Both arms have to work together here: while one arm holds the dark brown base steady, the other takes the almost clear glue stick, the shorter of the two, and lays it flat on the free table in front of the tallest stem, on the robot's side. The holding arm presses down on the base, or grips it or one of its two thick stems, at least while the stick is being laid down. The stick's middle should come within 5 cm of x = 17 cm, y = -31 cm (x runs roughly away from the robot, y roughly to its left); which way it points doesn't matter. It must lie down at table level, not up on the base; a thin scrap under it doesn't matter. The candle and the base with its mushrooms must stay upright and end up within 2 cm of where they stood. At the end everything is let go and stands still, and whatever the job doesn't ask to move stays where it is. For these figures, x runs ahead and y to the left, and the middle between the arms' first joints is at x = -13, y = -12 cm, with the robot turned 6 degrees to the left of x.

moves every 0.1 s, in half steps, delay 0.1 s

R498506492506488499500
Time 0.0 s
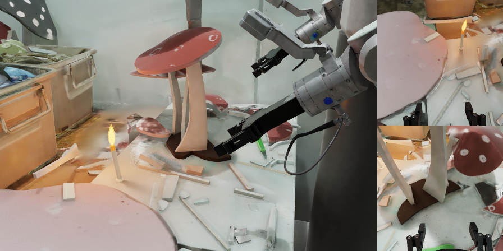C522 R545559494422562510513500599071e668484476 L514562386427561531539500592070e624488329

R498512485511476495500
R494522475517460494495
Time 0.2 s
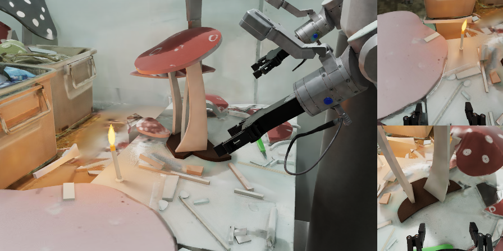C522 R545560493422563506505496600071e667484480 L514562386427561531539500592070e624488329

R493526469522450494495
R492528468526446493494
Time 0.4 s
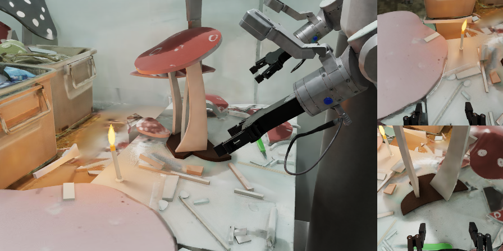C522 R545563489424565495483487598066e666485489 L514562386427561531539500592070e624488329

R492528468526446493500
R492530468525446491495
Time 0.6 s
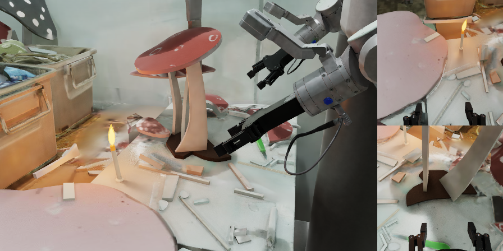C522 R544566486427567489469481593064e664486495 L514562386427561531539500592070e624488329

R490530469526444493500
R488528470526444493494
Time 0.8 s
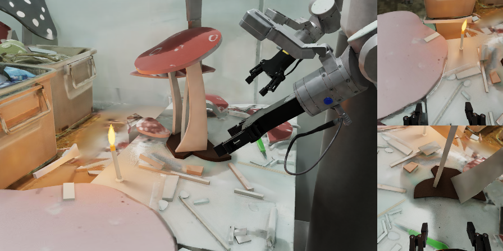C522 R544569482432571481450474583061e660487503 L514562386427561531539500592070e624488329

R489528471526444493500
R487528471526446493494
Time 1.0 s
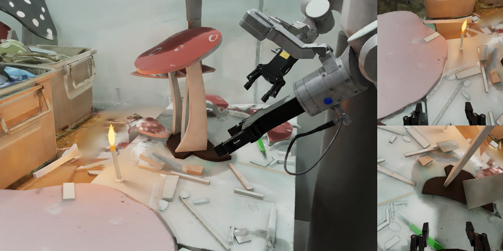C522 R544572478439575475434469569058e654489511 L514562386427561531539500592070e624488329

R488528472526446493500
R485528472527446495494
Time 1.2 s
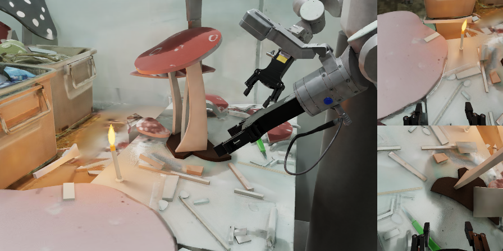C522 R544576474449580470419465547054e646491517 L514562386427561531539500592070e624488329

R484528474527446495500
R483528473525446494493
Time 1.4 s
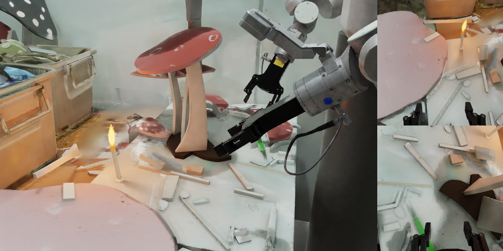C522 R544580471457585468410465527050e639494521 L514562386427561531539500592070e624488329

R480526472526446496495
R480528472526446496494
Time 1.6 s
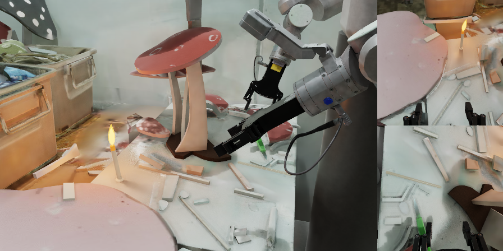C522 R544583469464588469407465510047e634496522 L514562386427561531539500592070e624488329

R480528468525446494500
R477528467525446494494
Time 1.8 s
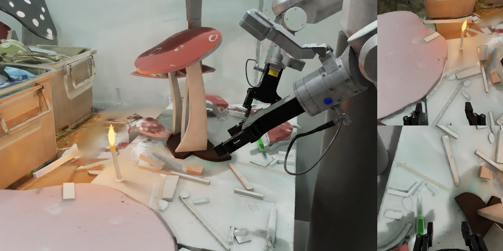C522 R544586466473592471406468489044e626500523 L514562386427561531539500592070e624488329

R476528465523446495495
R478530464523446495494
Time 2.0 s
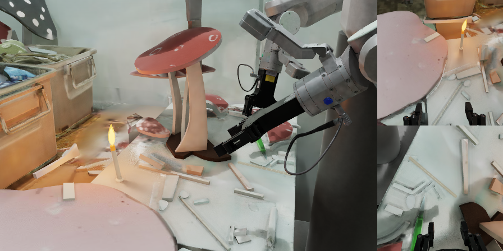C522 R543590463481595474409473468041e618503521 L514562386427561531539500592070e624488329

R479530466525446494500
R480530463525446494495
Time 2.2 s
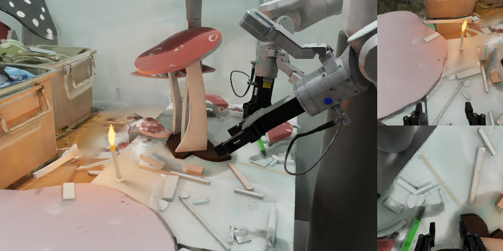C522 R542594459490598482419481444037e608507518 L514562386427561531539500592070e624488329

R480532463523446495500
R481532462523448495495
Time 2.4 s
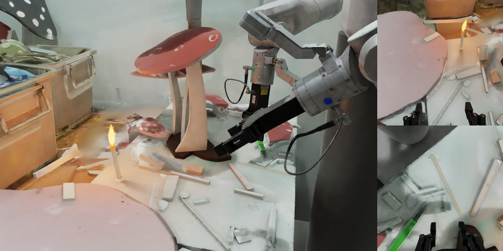C522 R541598456495599489431489428034e601509514 L514562386427561531539500592070e624488329

R483532466523450495500
R486524469517460497500e425504466
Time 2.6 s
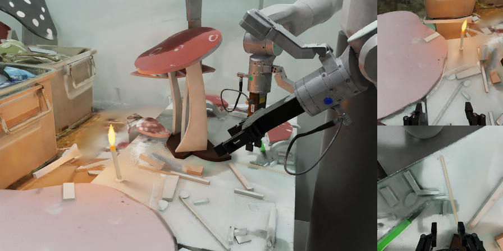C522 R541602453499600496444496417032e594510510 L514562386427561531539500592070e624488329

R486518478512472497500e439498477
R486508492509484499500
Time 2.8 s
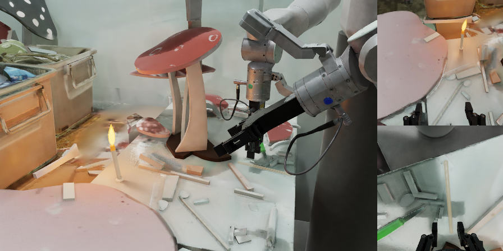C522 R540603451500600499450499413032e590510508 L514562386427561531539500592070e624488329

R491500496503494501500
hold
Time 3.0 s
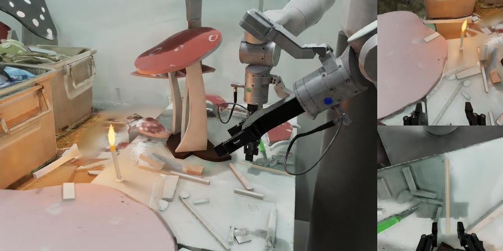C522 R539603451500600500452500412032e588510507 L514562386427561531539500592070e624488329

hold
hold
R490512504500500500487
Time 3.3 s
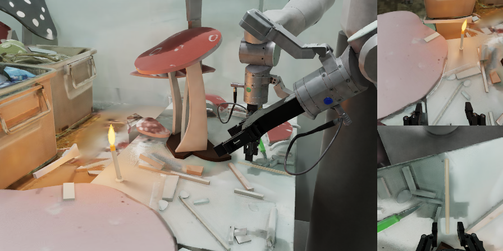C522 R539603451500600500452500412032e587510507 L514562386427561531539500592070e624488329

R481526507500498500487
R483532506500498500488
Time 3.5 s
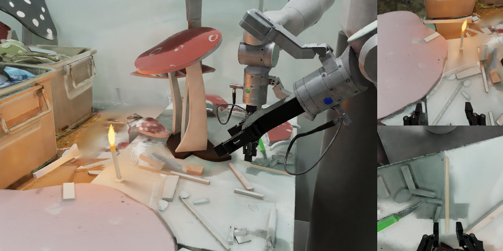C522 R538606451500600500453500412021e587510506 L514562386427561531539500592070e624488329

R488530503500500500494
R496522500
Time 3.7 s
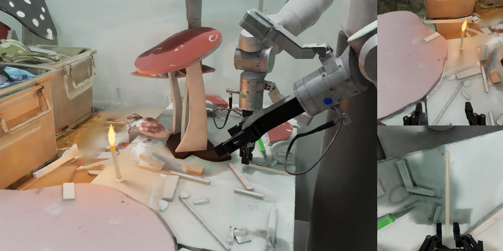C522 R537609452500600500453500412016e586510505 L514562386427561531539500592070e624488329

R499514498
R499508498500500500494e485494502
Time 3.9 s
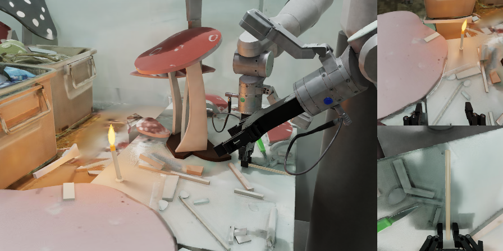C522 R536610452500600500453500412015e585510505 L514562386427561531539500592070e624488329

R499506498500500500494e484494505
R495500503501500502487
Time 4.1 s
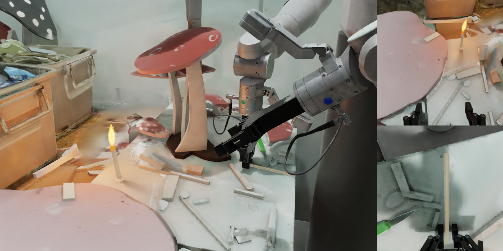C522 R537611451500600499453500412010e584510505 L514562386427561531539500592070e624488329

R498500504501500502490
R501500502500500500495
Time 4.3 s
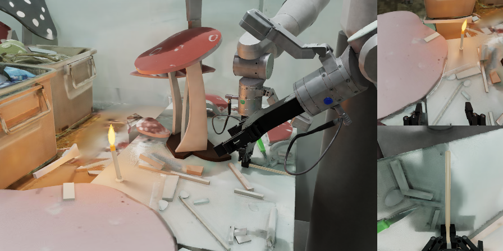C522 R536611451500600500453500412006e583510505 L514562386427561531539500592070e624488329

R500500500500500500495
R498500501500500500495
R498482501
R500464500
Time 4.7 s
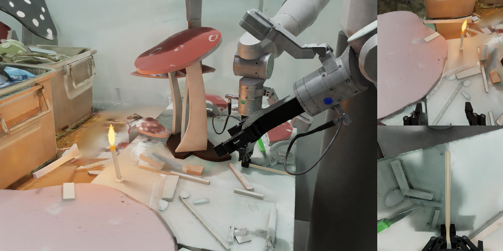C522 R537609452500600500453500412006e584509506 L514562386427561531539500592070e624488329

R497456499
R497460499
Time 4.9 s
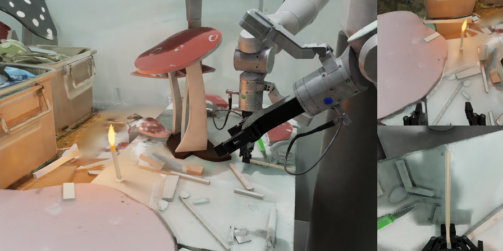C522 R537605451500600500453500412006e584509507 L514562386427561531539500592070e624488329

R498476501
R498492501e491492508
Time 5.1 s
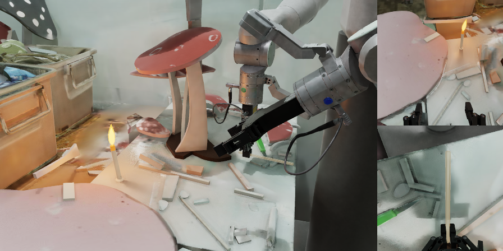C522 R536603451500600499453499412006e584508508 L514562386427561531539500592070e624488329

Re489494505
R497498502
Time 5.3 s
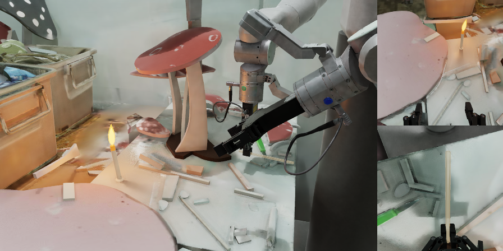C522 R536603451500600500453500412006e583508509 L514562386427561531539500592070e624488329

hold
hold
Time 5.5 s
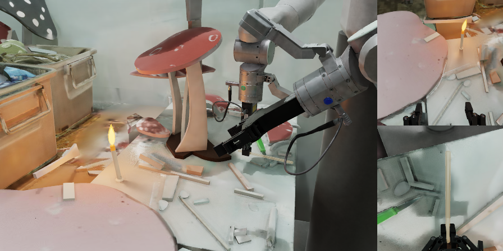C522 R536602451500600500453499412006e583508509 L514562386427561531539500592070e624488329

hold
R507498515502508499495 L505514520500508500493
R513496529502516499495 L511528540499514498493
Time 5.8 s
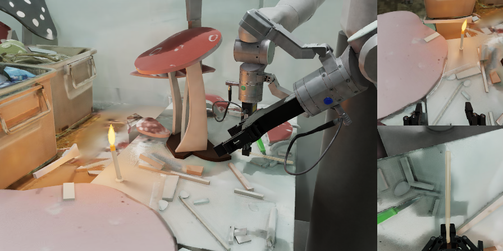C522 R536602452500600500452500413006e583507510 L514563387427561532541500591069e623489329

R523494549500526500495 L518548571498524497481
R531494561500534500495 L523558591498532497484
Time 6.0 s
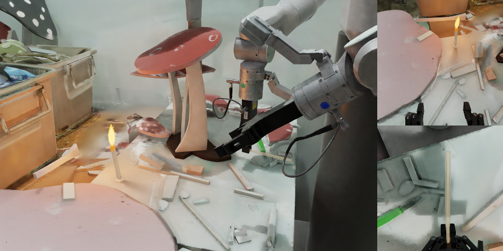C522 R538601456499600500444500417006e586507513 L516568393431562537548501588060e620492329

R533494569499536498495e538476554 L525566602498536497475
R532494567499534498495e534472552 L524568603498536497483
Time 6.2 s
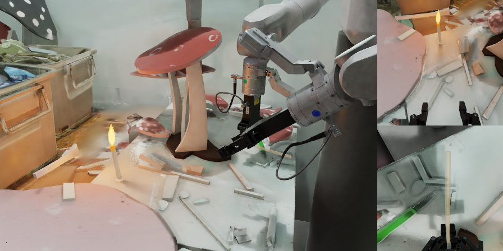C522 R541601462500600499433499426006e590505518 L518574403437563545558501581045e615497330

R519496573503532501495 L525568605498536497475
R513496567502532499495 L525568605498536497483
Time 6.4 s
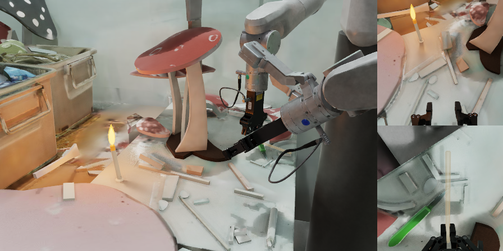C522 R543600471500600500423500436006e594502523 L522583416446565554571501571027e608504332

R510500562500530500495 L520566605498532497478
R505500561500528500495 L514562607498530497486
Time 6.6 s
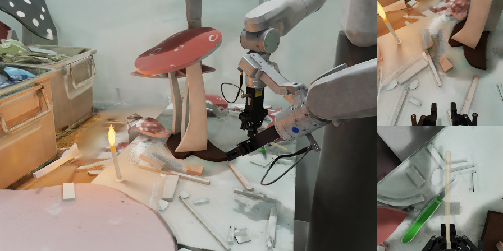C522 R543600477499600500417500444006e597501525 L524590426453566559578500562013e603509335

R503502559500524500495e511478526 L504554613499524498489
R499502555500524500495e507478524 L490548614499518498500
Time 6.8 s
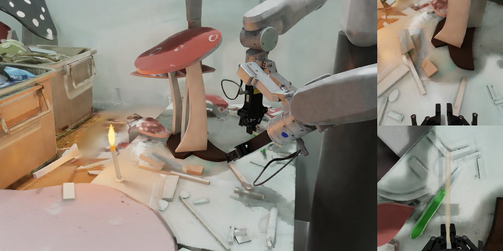C522 R544600482500600499412500452006e599498528 L525596436458567561583500556005e597515342

R491502557502522499495 L481536618500512500494
R487502555502522499495 L470528615501506502500
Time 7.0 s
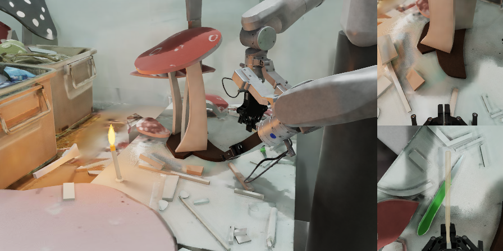C522 R543600488500600500409500459006e599497529 L523599447460567563585500553000e592519350

R485502552501520502495 L468524609
R487504551501520502495 L469520602
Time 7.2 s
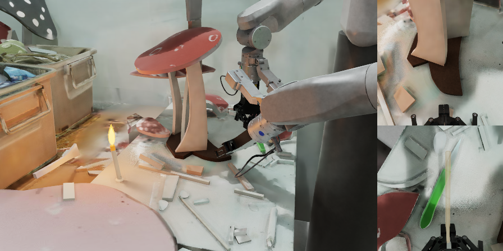C522 R541600492500600500406499465006e600496530 L520602458461567563585500553000e588522359

R490506548502520499495 L479524565
R490506548502520499495 L489528535e460508527
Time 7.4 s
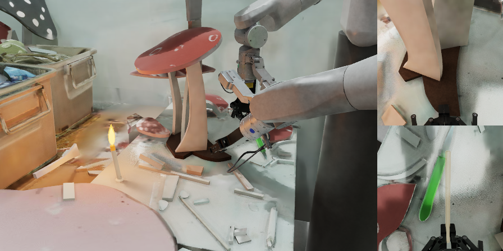C522 R540600496500600500405500470006e600496531 L518603463460566564585500553000e585522363

R489504547500518500495 L498532508e466504507
R488504550500520500495 L499522503
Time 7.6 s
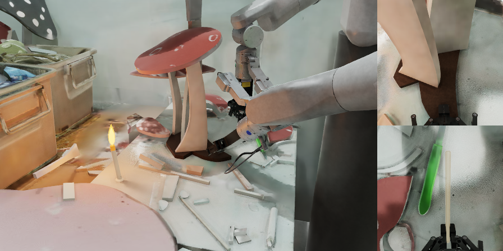C522 R539601501500600500403500476006e601495531 L518607464460567563585500553000e582523365

R492518540500516500495 L499512498
R495532529500512500495 L499504498
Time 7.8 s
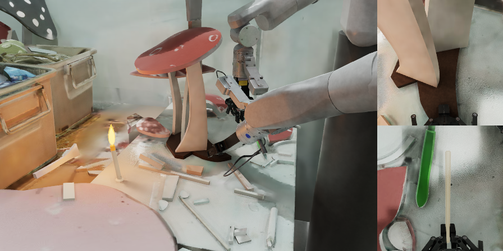C522 R537602505499600501402499482006e601495531 L518608464461567563585500553000e581523365

R499540510
R501542497 Le483500492
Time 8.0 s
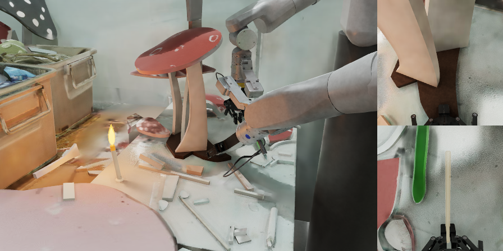C522 R537606507499600500401500485006e600497530 L518608464460566563585500553000e580523365

R503532493 Le481500488
R504524495
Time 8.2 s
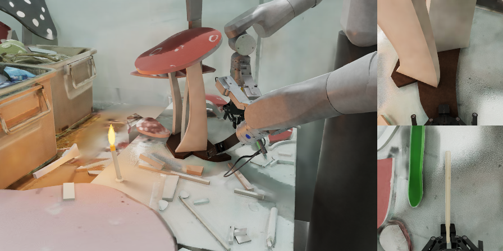C522 R537609507500600500401500485006e599498529 L518608464461566563585500553000e579523364

R501512494
R501506494
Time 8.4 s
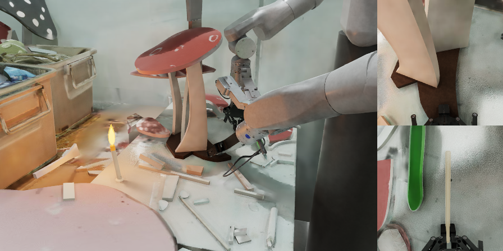C522 R537610507500600500401500485006e599498528 L518608464461566563585500553000e579523364

R501502494
R501502497
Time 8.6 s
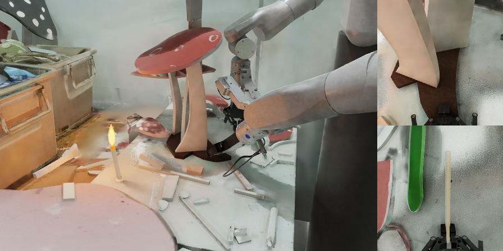C522 R537610507500600500401500485006e599498528 L518608464461567563585500553000e579523364

hold
R501502497
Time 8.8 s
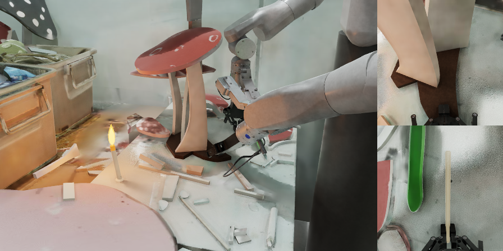C522 R537610507500600500401500485006e599498528 L518608464461567563585500553000e578523364

hold
hold
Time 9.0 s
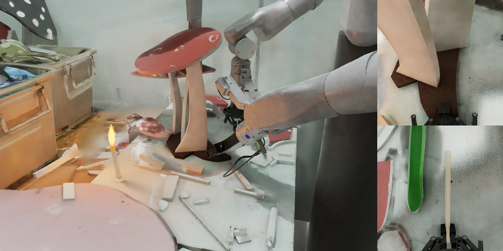C522 R537610507500600500401500485006e599498528 L518608464461567563585500553000e578523364

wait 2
R502500499500500500514
R502500499500500500511
R500500500500500500508
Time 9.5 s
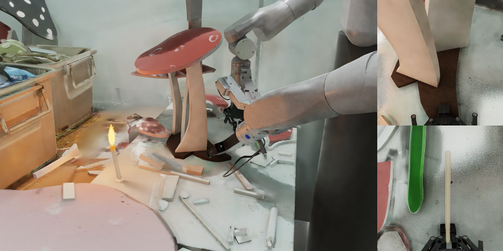C522 R538610507500600500401500485015e599498528 L518608464461567563585500553000e578523364

hold
hold
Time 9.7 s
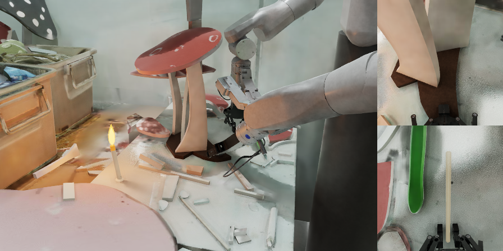C522 R538610506500600500401500485016e599498528 L518608464461567563585500553000e578523364

hold
R502478499
R502456496
R519448488500500500520 L502480496500500500514
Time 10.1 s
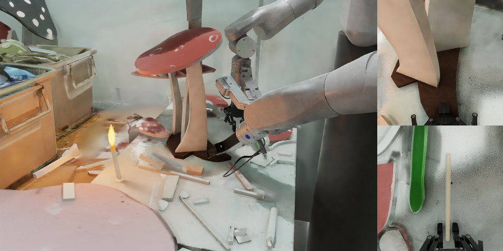C522 R538605505500600500401500485018e601496530 L518608464461567563585500553001e578523363

R534452479500500500520 L505460492500500500506
R544464473500500500528 L518454468502500499519
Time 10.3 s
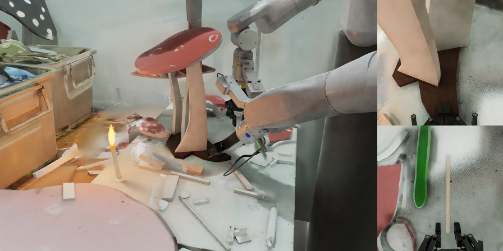C522 R541601503499600500401499485036e604494532 L518603462461567563585500553008e580523360

R544472473500500500517 L529460444502500499514e525486426
R528484485501500497510 L537470423500500500530e530478416
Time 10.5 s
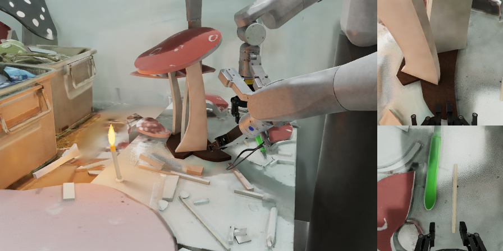C522 R544598501499600500401499485048e605494533 L520601458461567563585500553018e582522355

R514496496 L541470425501500502522
L535478439500500500524
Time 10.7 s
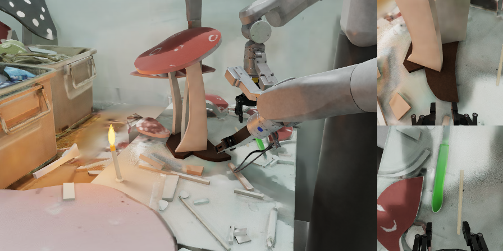C522 R546598500500600500401500485049e606493533 L525598450461567563585500553037e585519347

L524482452500500500513
L509488476500500500508
